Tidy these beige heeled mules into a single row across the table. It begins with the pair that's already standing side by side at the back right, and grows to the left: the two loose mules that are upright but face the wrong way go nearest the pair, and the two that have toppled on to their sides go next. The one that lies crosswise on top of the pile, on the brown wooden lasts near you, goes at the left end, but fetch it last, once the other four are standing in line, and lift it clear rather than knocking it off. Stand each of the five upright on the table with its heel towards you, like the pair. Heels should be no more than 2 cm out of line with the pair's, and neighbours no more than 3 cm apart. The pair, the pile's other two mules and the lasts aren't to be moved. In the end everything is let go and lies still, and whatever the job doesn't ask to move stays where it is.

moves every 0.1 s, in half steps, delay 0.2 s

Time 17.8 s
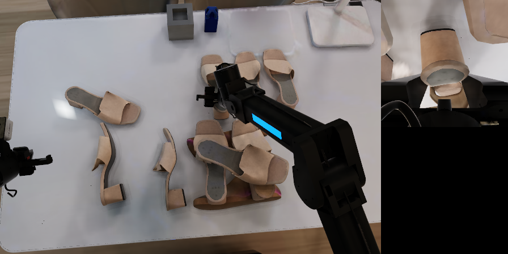C571 R524694342490587549401488501049 L408650286496585553401503489000

R504502501
hold
hold
hold
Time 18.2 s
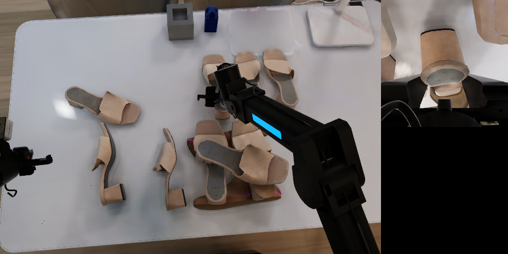C571 R525694342491587549401489501049 L408650286496585553401503489000

R500500500500500500528 L505514521499488496514
R500500500500500500528 L509528542499476494509
R503476484500500500522 L514550573499456492521
R506456466 L515562594500442490515
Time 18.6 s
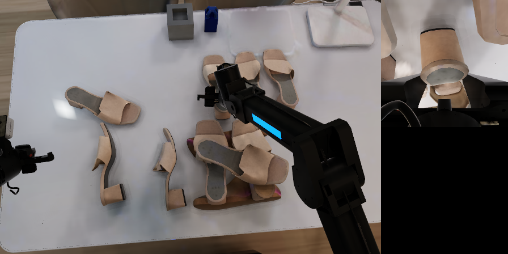C571 R525694343491586550401489501072 L409653289496585552401505483010

R517438458 L517566604502434488525
R526436456 L513568604504432487518
R560448443500496498500 L511570601508430487526
R590458436499494496500 L512572599508430489518
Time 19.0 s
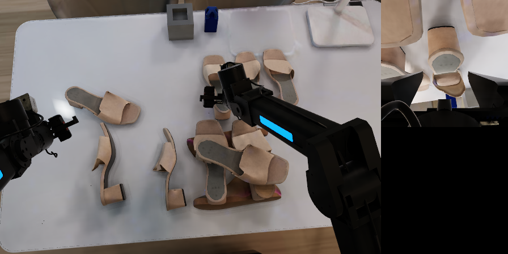C571 R527685337491586550401489501075 L414664306486586549412511455037

R604460436501494496500 L513572593510430489525
R602456438501492496500 L514572587510432491517
R596456437503490496500 L507560564507446493516
R596456435501490496500 L501546541505458497508
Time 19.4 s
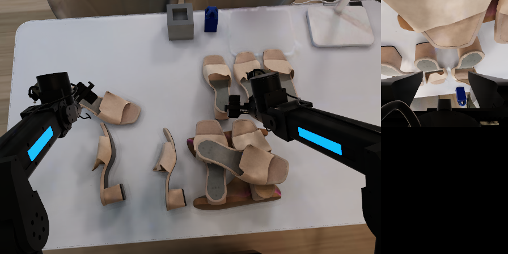C571 R545675326493586550400492500075 L418677328473585546438521424070

R596458433501490496500 L493526517502474500500
R596458433501490496500 L486514498497486504500
R595458431501490496500 L487510492497494504500
R593458430501490496500 L489510492497496506500
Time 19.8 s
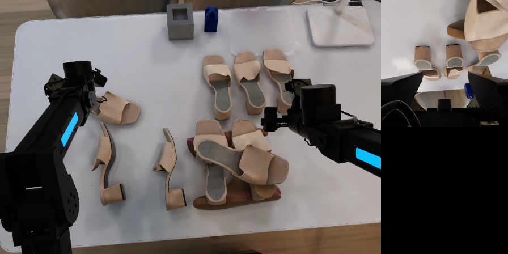C571 R568665313495585552400496496075 L420684336467584543456526414081

R593460428499490496500 L489510492497496506500
R591464428496490497500 L491508494497496506500
R573472437496490499500 L495508495
R554478446496490499500 L496504497
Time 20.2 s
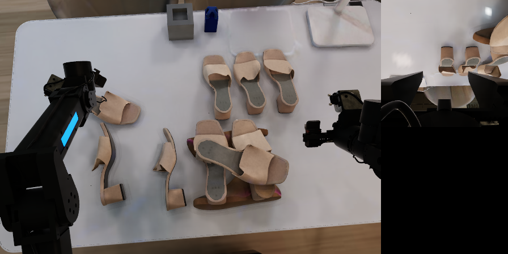C571 R586656303497584553400499495075 L420684336465584542457525413081

R520492465496490501500
R497500479497492504500
R488506486497494506500
R490504488
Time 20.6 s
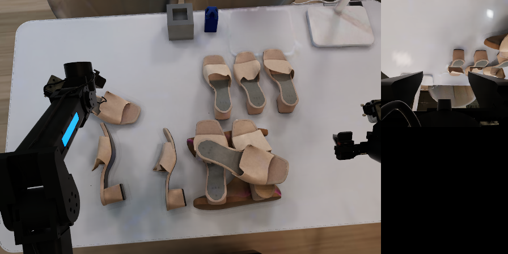C571 R596652296497585553400502491075 L419685335464584541457524413081

R491504490
R489504490
R493504493
R497502495
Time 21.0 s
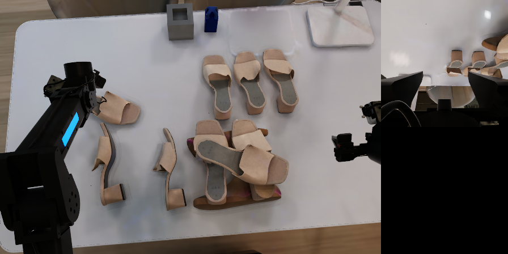C571 R595652295495585552400500490075 L419685335464584541457524413081

hold
hold
hold
hold
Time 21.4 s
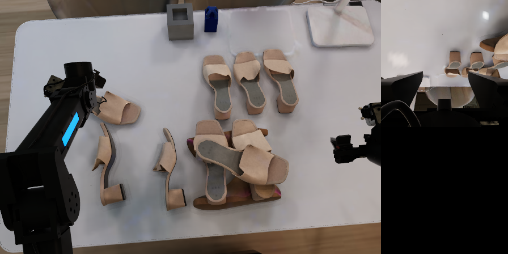C571 R595652294494585552401499490075 L419685335464584541457524413081

L493516505505498507500
L488530512508496513500
L483538517506496511500
L484534522505500507500
L484528524
L482528523
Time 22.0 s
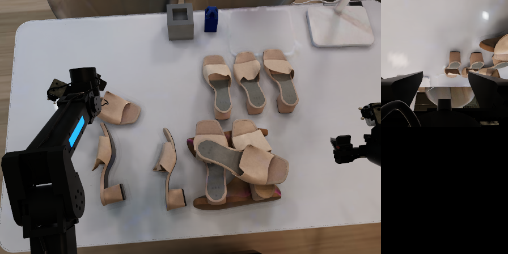C571 R595652294494585552401499490075 L416691337458580542458524412081

L488518510498500502460
L494508499498500502460
L500498500498502500460
L500496502500502500460
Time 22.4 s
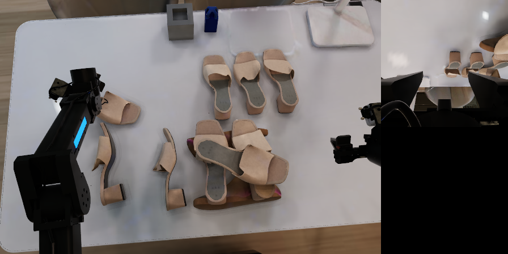C571 R595652294494585552401499490075 L413696340457580543458524413057

L502498502500502500460
L502498502500502500460
L502474502
L502452500
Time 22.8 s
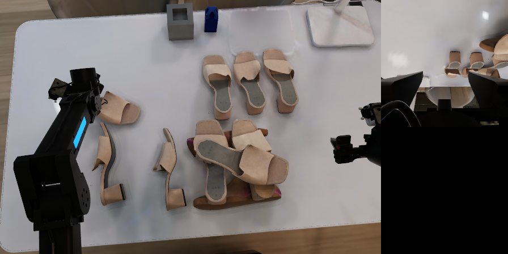C571 R595652294494585552401499490075 L413696340457580542458524413056

L500438502
L500426512506500499490
L500448512506500499490
L501476506
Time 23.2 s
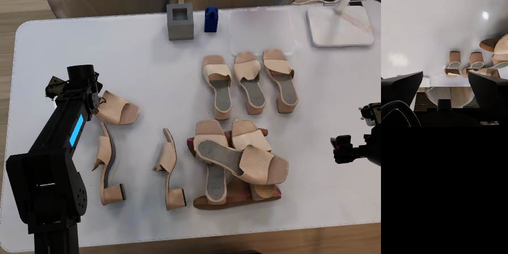C571 R595652294494585552401499490075 L414690339457580541457522412056

L502490502
L501488506
L501484508
L500484510
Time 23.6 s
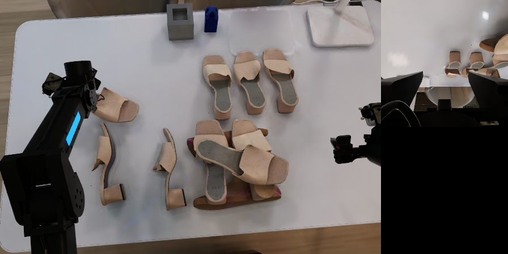C571 R595652294494585552401499490075 L414687339457581541457522412056

L500484510
L499488506
L499492504
L500496502
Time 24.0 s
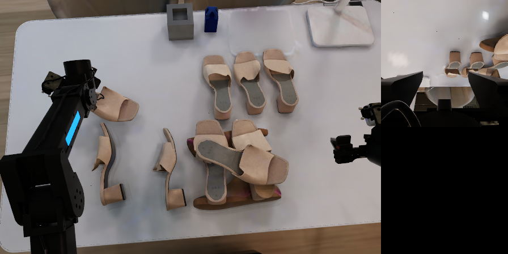C571 R595652294494585552401499490075 L414686340458580542457523413056

hold
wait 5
L530486517500498500490
L557470536500496498490
L600472521502482490490
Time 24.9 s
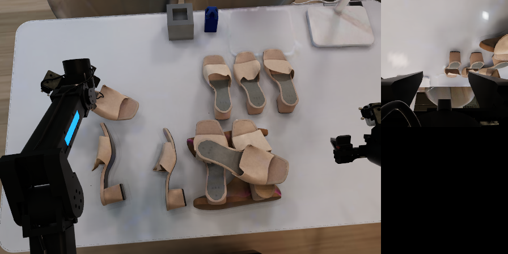C571 R595652294494585552401499490075 L414684341457580543458525413056

L632490488495470479490
L627514446495452471490
L608528415495438467490
L574528407499426467490
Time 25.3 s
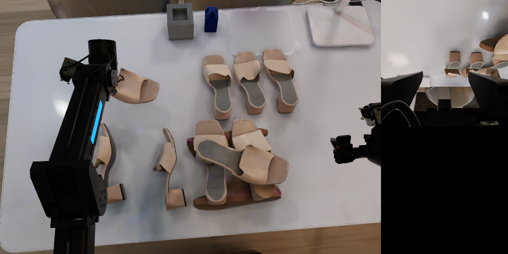C571 R595652294494585552401499490075 L438678344461583539475531408056

L550516417505420470490
L536520421502420474490
L530530420500424476490
L518540438499444484490
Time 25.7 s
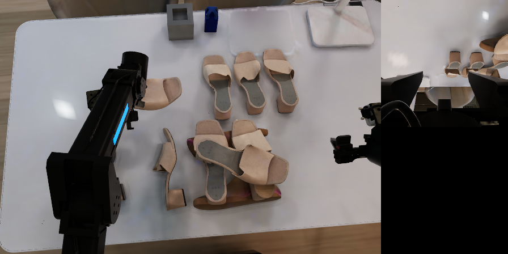C571 R595652294494585552401499490075 L450682327463591521525531408056

L513542460497464491490
L513544486496486497490
L513554494492500499490
L521554497488512498490
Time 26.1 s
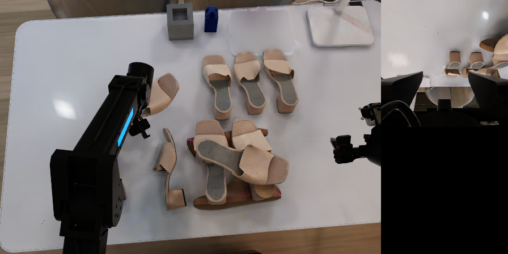C571 R595652294494585552401499490075 L452688321466593513551530419056

L524546500486518500490
L519534495488514500490
L512528488490506498490
L503518484492502499490
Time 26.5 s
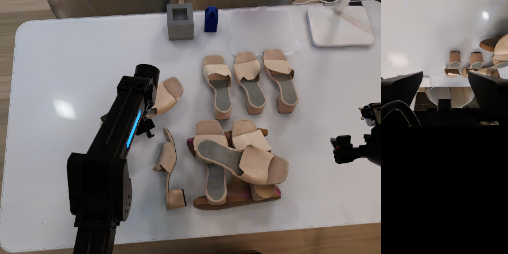C571 R595652294494585552401499490075 L456694324467594513545528415055

L499516484492502501460
L499516484492502501524
L499516484492502501524
L501516484492502501520
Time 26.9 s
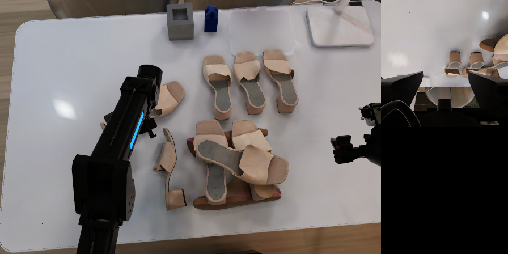C571 R595652294494585552401499490075 L457694324468594513545527415056

L500510488
L499504494
L499502496
hold
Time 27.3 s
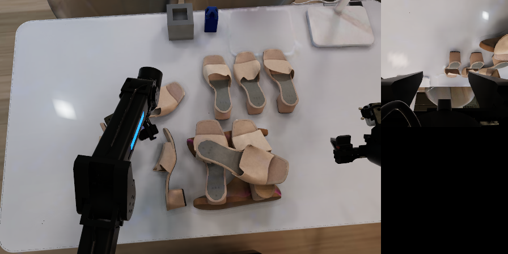C571 R595652294494585552401499490075 L457696322468594510544524414076

hold
hold
hold
L509470495
L519442493
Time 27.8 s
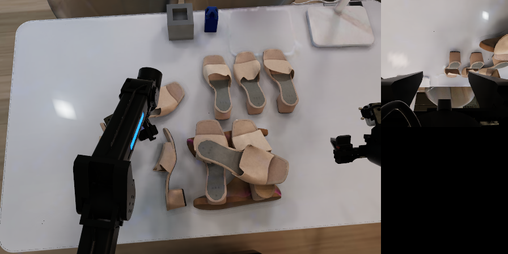C571 R595652294494585552401499490075 L456697322468594510544524414076

L523424498498516498500
L522422502495532493500
L511446506491556490500
L501464506488572490500
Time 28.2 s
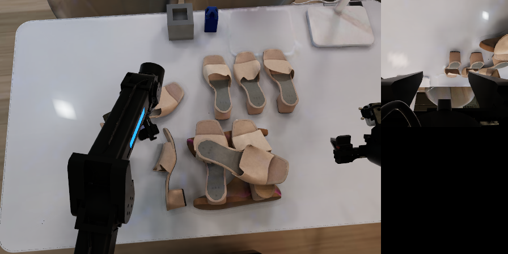C571 R595652294494585552401499490075 L459687320469595509539521410076

L494474513490580488506
L495474515492584488506
L499478516496586489500
L502482514498588489500
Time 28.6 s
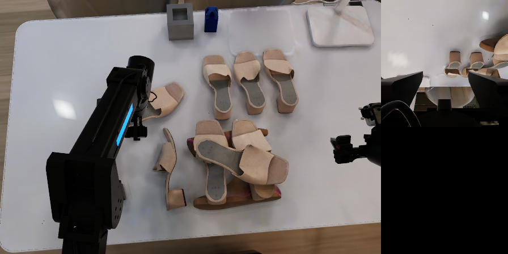C571 R595652294494585552401499490075 L459681320483598510492509401082

L502484514502588490500
L501486516506588491500
L501486518512586492500
L499488518513586492500
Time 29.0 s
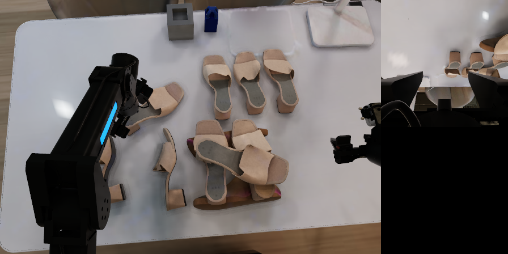C571 R595652294494585552401499490075 L459680319496599511448507415082

L499486520517586493500
L501486520520588491500
L501486520522586491500
L501486520526586492500
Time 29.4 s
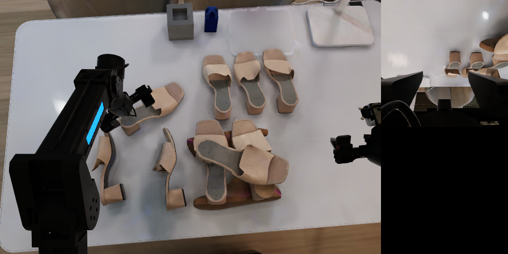C571 R595652294494585552401499490075 L458680320510599513413516453082

L503488521530584493500
L503490519532584493500
L503492517534584493500
L503494517536584494500
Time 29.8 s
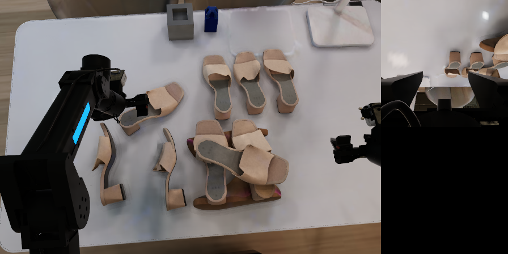C571 R595652294494585552401499490075 L457679321524596516403524505082

L504498515540582492500
L504500515542580493500
L506506515540570492500
L506516515536560494500
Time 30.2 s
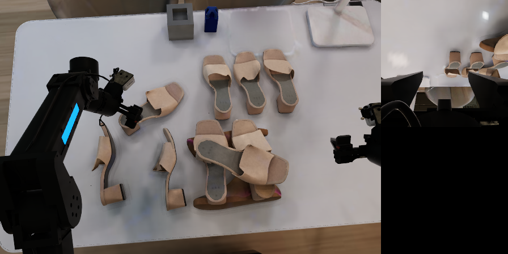C571 R595652294494585552401499490075 L457679322539590518423521561082

L508510513523536496500
L508498512513516496500
L508492513509504495500
L508492512507502495500
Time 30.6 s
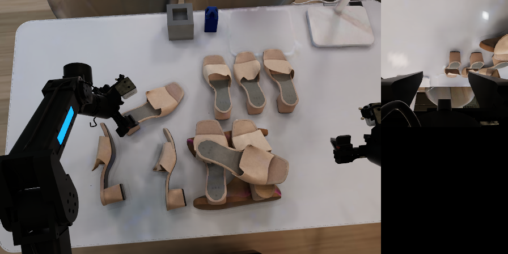C571 R595652294494585552401499490075 L456682322545587519441513580082

L508492512507502495500
L508492512505502495500
L505492509
L503498505
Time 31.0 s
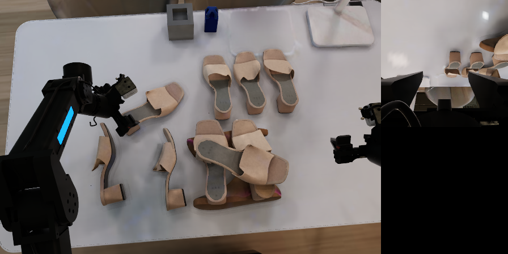C571 R595652294494585552401499490075 L457681323546586520442512580082

hold
hold
hold
hold
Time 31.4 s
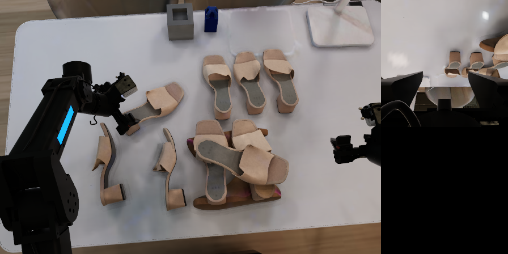C571 R595652294494585552401499490075 L457681323547586520442513580082

hold
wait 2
L504522499
L508548499
L515556505
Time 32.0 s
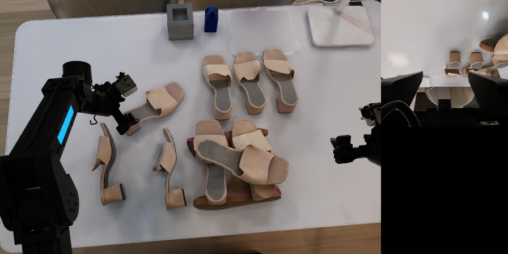C571 R595652294494585552401499490075 L457681324547586521442512581082

L519550507
L520536514
L518534515
L509522510502498502460
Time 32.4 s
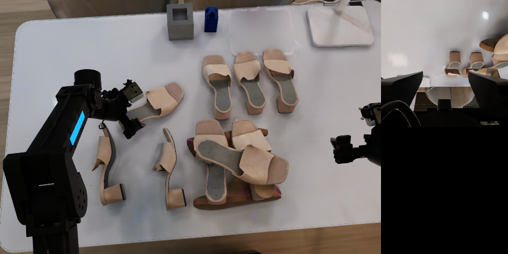C571 R595652294494585552401499490075 L461692324548586520443513581082

L501508504500498502460
L495500505502498502460
L495500503500498502460
L497500504500498502460
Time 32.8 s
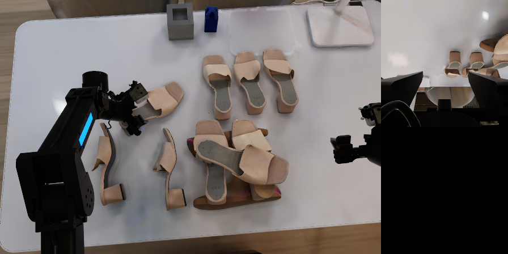C571 R595652294494585552401499490075 L463695325548586520443513581053

L498500502500498502460
L496478501
L496456501
L498440502
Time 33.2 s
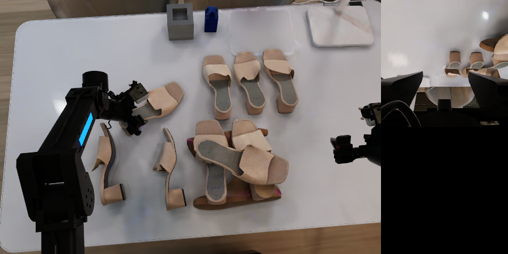C571 R595652294494585552401499490075 L463695325548586520442513581053

L503430507
L503450507
L504474503
L504486501
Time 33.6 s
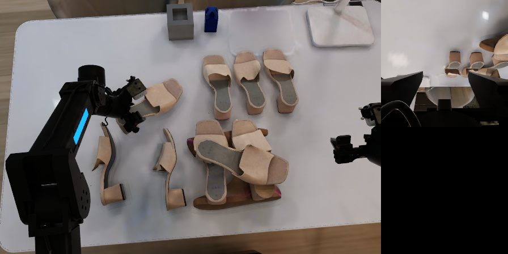C571 R595652294494585552401499490075 L462687325546587520442513580053

L504486503
L503484507
L503484507
L503486507
